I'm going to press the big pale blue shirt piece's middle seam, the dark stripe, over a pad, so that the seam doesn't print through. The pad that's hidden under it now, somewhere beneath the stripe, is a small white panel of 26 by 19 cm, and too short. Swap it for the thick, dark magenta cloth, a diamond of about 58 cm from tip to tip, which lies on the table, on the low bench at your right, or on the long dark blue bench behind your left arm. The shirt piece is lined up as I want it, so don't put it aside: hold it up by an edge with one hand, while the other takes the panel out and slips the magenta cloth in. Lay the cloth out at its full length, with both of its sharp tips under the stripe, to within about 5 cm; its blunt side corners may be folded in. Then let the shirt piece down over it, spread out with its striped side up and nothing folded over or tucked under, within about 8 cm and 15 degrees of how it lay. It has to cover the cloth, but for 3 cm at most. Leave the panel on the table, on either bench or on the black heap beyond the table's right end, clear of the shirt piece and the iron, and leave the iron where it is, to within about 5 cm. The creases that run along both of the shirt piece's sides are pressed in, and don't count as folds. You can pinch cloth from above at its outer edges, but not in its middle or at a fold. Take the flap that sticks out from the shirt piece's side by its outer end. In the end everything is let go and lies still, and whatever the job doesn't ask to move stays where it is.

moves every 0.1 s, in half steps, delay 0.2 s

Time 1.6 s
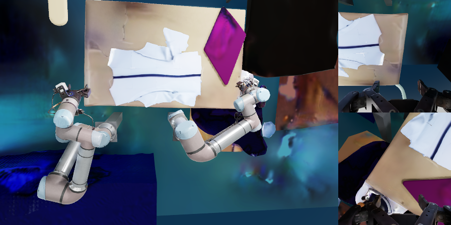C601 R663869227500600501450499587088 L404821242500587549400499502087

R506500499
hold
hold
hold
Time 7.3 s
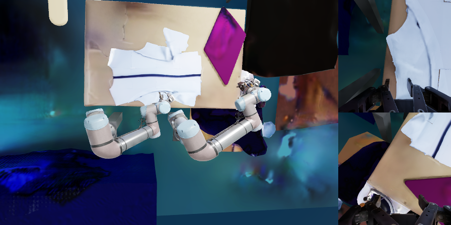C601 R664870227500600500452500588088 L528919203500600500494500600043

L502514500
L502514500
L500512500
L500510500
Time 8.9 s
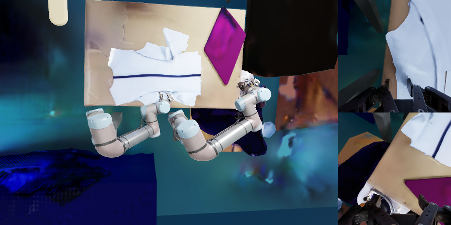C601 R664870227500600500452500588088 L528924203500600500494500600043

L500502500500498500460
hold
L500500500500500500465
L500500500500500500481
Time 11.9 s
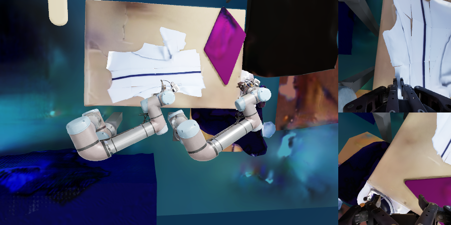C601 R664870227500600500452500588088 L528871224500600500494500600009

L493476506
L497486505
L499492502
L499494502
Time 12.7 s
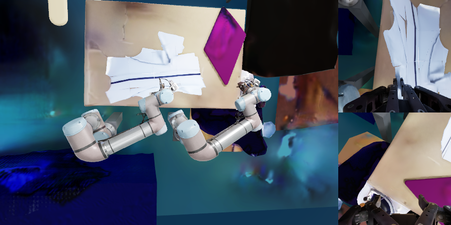C601 R664870227500600500452500588088 L526863226500600500494500600009

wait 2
L504496509
L515480533506500499491
L527454572512502499491
L538426616520502497491
L547396659528502497491
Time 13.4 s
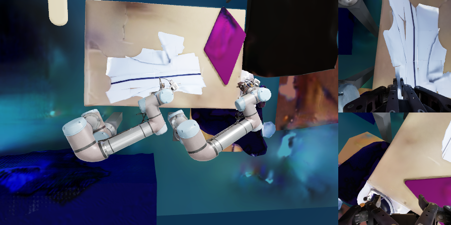C601 R664870227500600500452500588088 L526862227501600501494499600009

L547368700534502497491
L541346733541502498491
L527376687532502498491
L514366701535500499491
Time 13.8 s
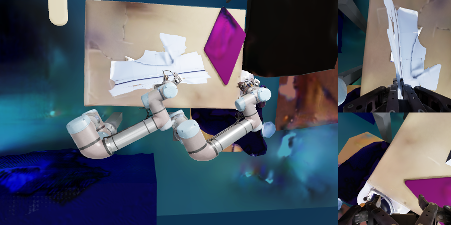C601 R664870227500600500452500588088 L532851245502599511495489599009

L500358709538500503491
L484344725540498504491
L482376678532498504491
L469376677533496506491
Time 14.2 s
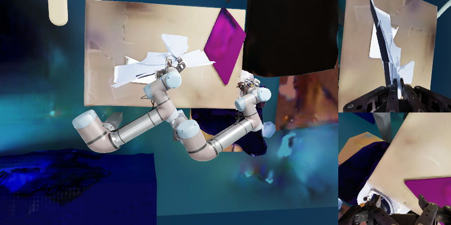C601 R664870227500600500452500588088 L534834270503596527495474596009

L458380668531496509491
L451384661531496509491
L448396642527496508491
L456420608520496507491
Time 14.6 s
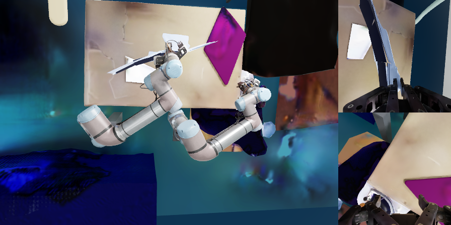C601 R664870227500600500452500588088 L531818292501592540495460591009

L469448572514498505491
L482472542507498504491
L491488521
L496496509
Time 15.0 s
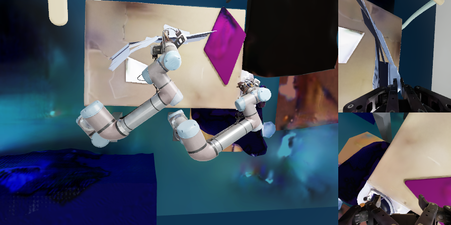C601 R664870227500600500452500588088 L526807306498587549494451587009

L499500504
hold
hold
hold
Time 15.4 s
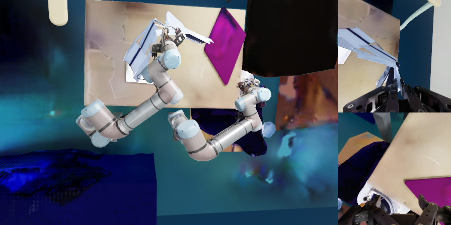C601 R664870227500600500452500588088 L525806308497587550495450586009

hold
hold
hold
hold
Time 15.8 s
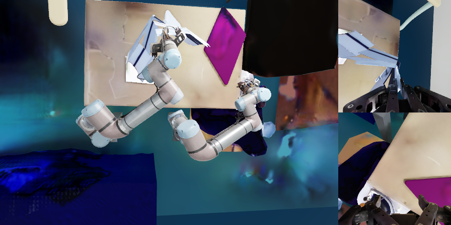C601 R664870227500600500452500588088 L525806308496587550495450587009

hold
L494502501498500499491
L481508505486502495491
L461514508473504490491
L440518507457506484491
L423518505445506479491
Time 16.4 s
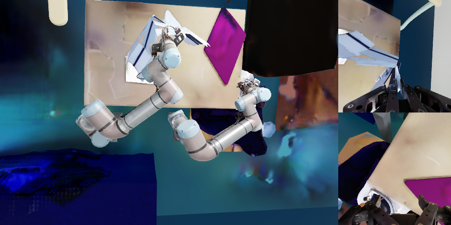C601 R664870227500600500452500588088 L524806309497588548494452587009

L413510500439506472491
L412502496440506468491
L421494491446504468491
L438490491460504473491
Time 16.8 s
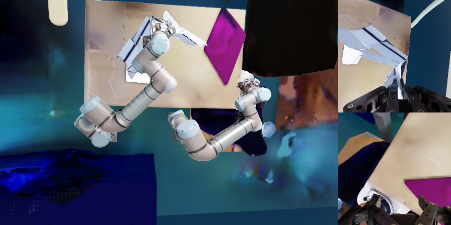C601 R664870227500600500452500588088 L516809309505596529494471596009

L459490492472502480491
L476494496484500487491
L487496497492500494491
L494498500
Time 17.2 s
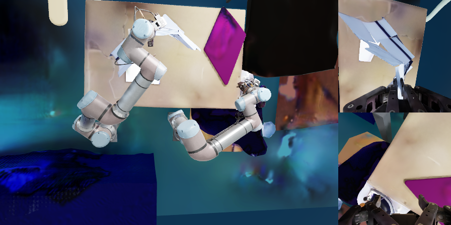C601 R664870227500600500452500588088 L508808309516598511493490599009

hold
hold
hold
hold
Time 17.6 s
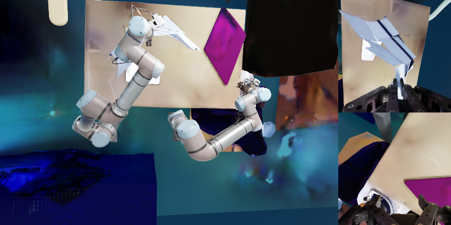C601 R664870227500600500452500588088 L507807308518598508493493599009

hold
R494504508500498500500
R474510527500492500500
R443522558500484500500
R400536594500472500500
R355552626500462500500
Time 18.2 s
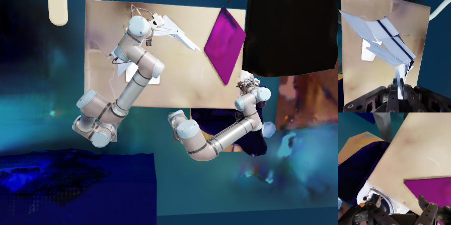C601 R664870228500600500451500587088 L507807308518598508493493600009

R307564649500452500500
R336554619500460500500
R301560624500454500500
R263568621500446500500
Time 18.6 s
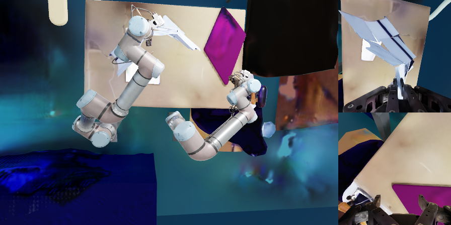C601 R648875242500600500439500579088 L507807308518598508493493599009

R303556594500456500500
R259566591500448500500
R222572576500442502500
R272560554499454502500
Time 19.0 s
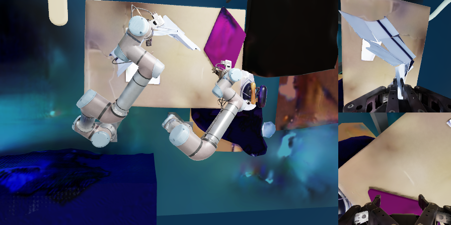C601 R624882256500600500424500565088 L507807308518598508493493599009

R236566541498446500500
R305550521498462500500
R267558508500454500500
R238564487500448500500
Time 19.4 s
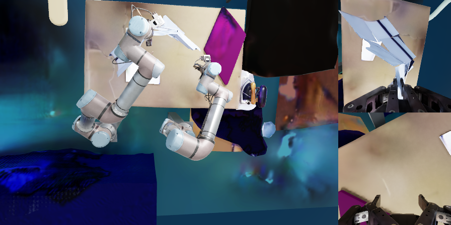C601 R594890264500600500412500548088 L507808308518598508493493600009

R285552483500456500500
R266556465500452500500
R267556446500452500500
R263558431500450500500
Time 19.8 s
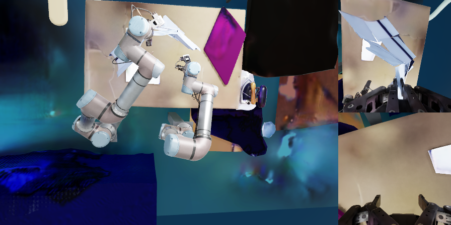C601 R566896264500600500404500530088 L507808308518598508493493600009

R279554421500452500500
R313548422498460500500
R362536436498470500500
R412524456498480500500
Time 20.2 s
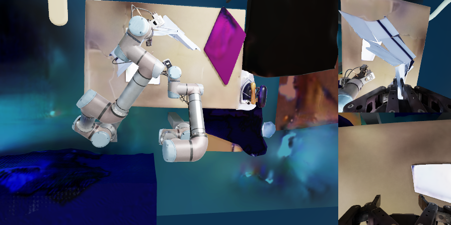C601 R538903258500600500400500510088 L507808308518598508493493600009

R450514474500488500500
R476508486500494500500
R487506491
R495504495
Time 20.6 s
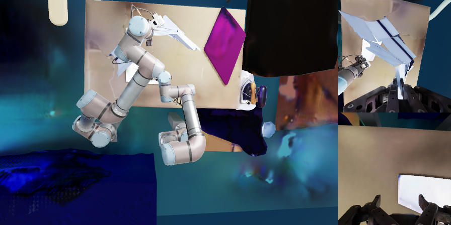C601 R525906252500600500400500500088 L507808308518598508493493600009

R497504497
hold
hold
hold
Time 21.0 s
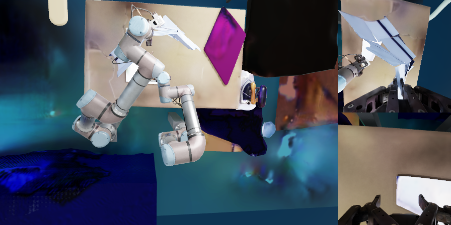C601 R524906251500600500400500499088 L507808308518598508493493600009

hold
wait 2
R500510502500500500480
R503522503500500500480
R503532503500500500480
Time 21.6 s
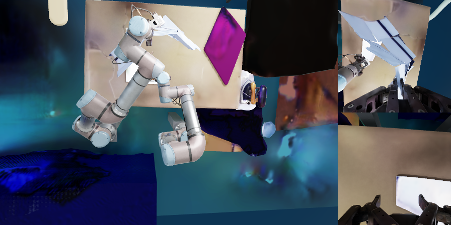C601 R524907251500600500400500499088 L507808308518598508493493600009

R503536503
R503538505500500500469
R503536505500500500475
R503534505500500500475
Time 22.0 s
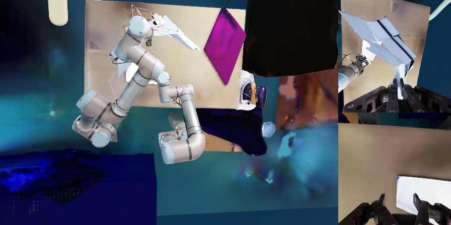C601 R524910251500600500400500499068 L507808308518598508493493600009

R503532503500500500475
R503528503500500500489
R503526503
R503524503
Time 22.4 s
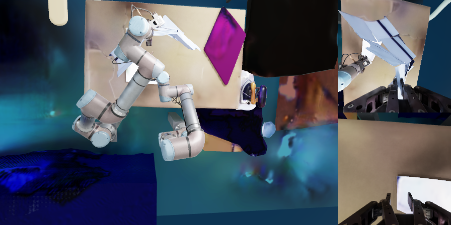C601 R524914252500600500400500499042 L507807308518598508493493600009

R503518503
R500516502
R500516502
R500514502
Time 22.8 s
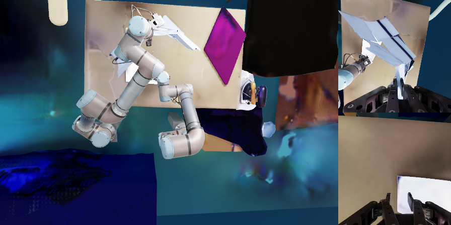C601 R525917252500600500400500499043 L507807308518598508493493600009

R500514502
R500514502
R502512501
R502510501
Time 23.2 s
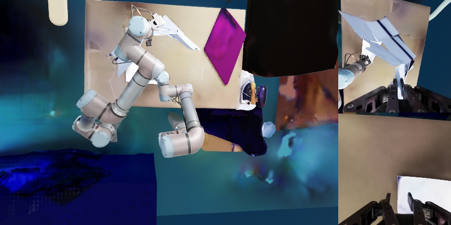C601 R525919252500600500400500499043 L507807308518598508493493600009

R502510500
R502508500
R500508500
R500508502
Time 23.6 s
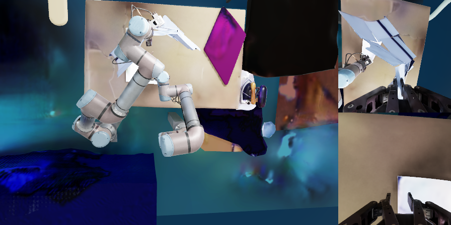C601 R525920252500600500400500499043 L507807308518598508493493600009

R500508502
R500508502
R500508500
R502508500
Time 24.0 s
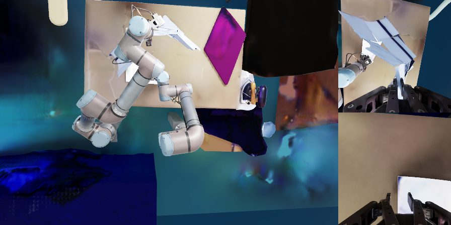C601 R525921252500600500400500499043 L507807308518598508493493600009

R502508500
R500510500
R500508500
R500506500500500500460
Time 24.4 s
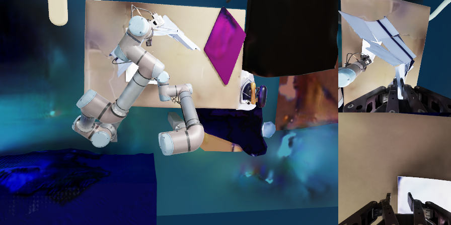C601 R525922252500600500400500499043 L507807308518598508493493600009

R500502500500500500460
R500502500500500500460
hold
R500500500500500500472
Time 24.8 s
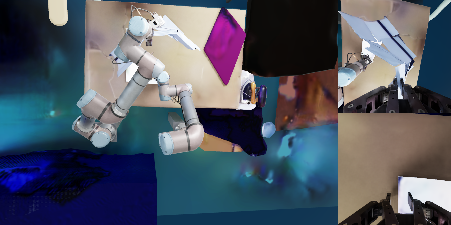C601 R525923252500600500400500499042 L507807308518598508493493600009

R502500500500500500487
R500498500500500500491
R500498500500500500491
R500498502500500500491
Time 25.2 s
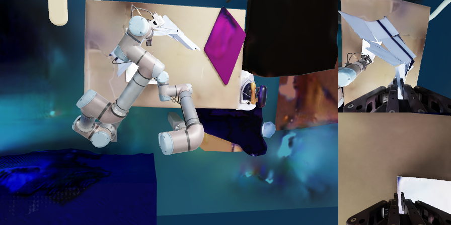C601 R525923252500600500400500499009 L507807308518598508493493600009

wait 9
R509498502
R531488509
R565470520
R609450530
R656430536
R703410535
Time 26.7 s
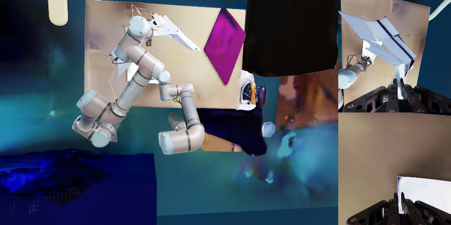C601 R527922253500600500400500499009 L507807308518598508493493600009

R743392522
R697412511
R719400493
R739388467
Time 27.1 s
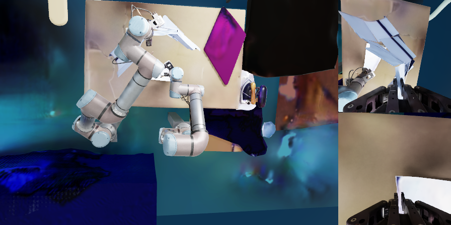C601 R550911258500600500400500499009 L507807308518598508493493600009

R694410467
R718396440500498500491
R731384410
R684406422
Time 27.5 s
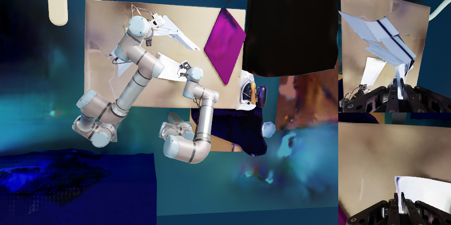C601 R577899256500600500400500499009 L507807308518598508493493600009

R697394391
R696386361
R653410382
R653400355
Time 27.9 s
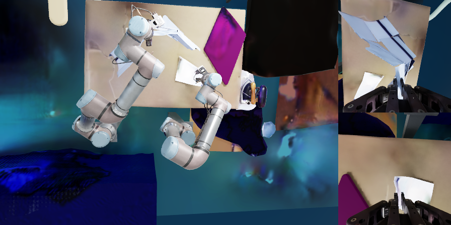C601 R602886246500600500400500498009 L507807308518598508493493600009

R640398336
R632392313
R614390301500498500491
R590398303
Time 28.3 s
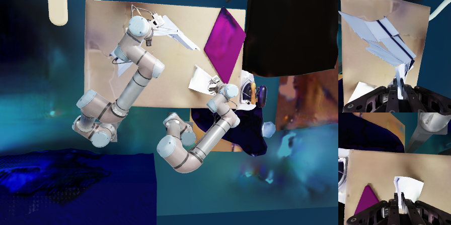C601 R622874229500600500400500498009 L507807308518598508493493600009

R563408319
R540424343
R523440372
R511458408
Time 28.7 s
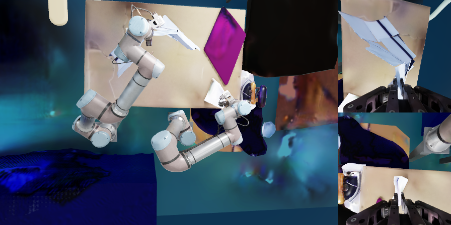C601 R634861206500600500400500497009 L507807308518598508493493600009

R506474443
R502484468
R502492483
R500496492
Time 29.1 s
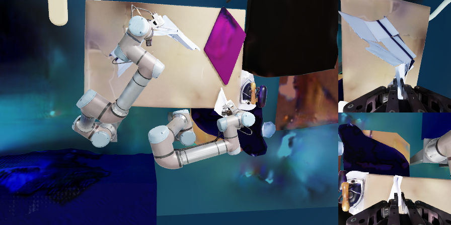C601 R636856194500600500400500497009 L507807308518598508493493600009

R501498496
hold
hold
hold
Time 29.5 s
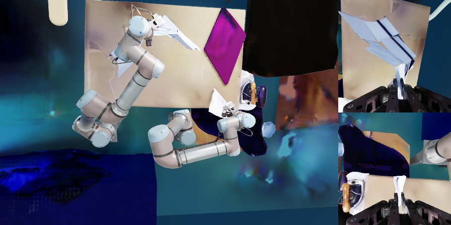C601 R636855192500600500400500497009 L507807308518598508493493600009

hold
hold
hold
hold
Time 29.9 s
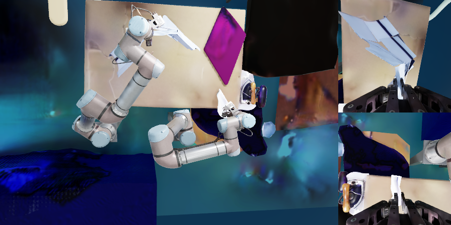C601 R636855192500600500400500497009 L507807308518598508493493600009

hold
hold
hold
hold
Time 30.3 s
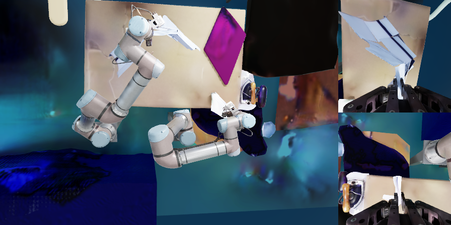C601 R636855192500600500400500497009 L507807308518598508493493600009

hold
hold
hold
hold
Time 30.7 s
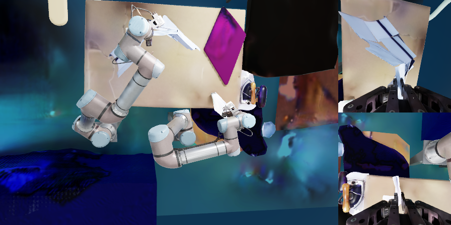C601 R636855192500600500400500497009 L507807308518598508493493600009

hold
R508500490
R530502463
R562502420
R590504367500504500491
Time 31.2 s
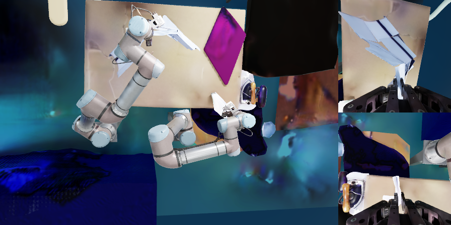C601 R637855192500600500400500497009 L507807308518598508493493600009

R608504317
R611504273500506500491
R582504314
R568504299500506500491
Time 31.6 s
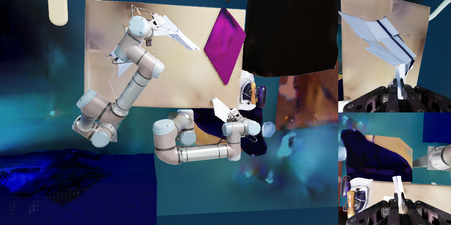C601 R646855178500600500400500498009 L507807308518598508493493600009

R548504300500506500491
R535504305
R522502335
R512502385
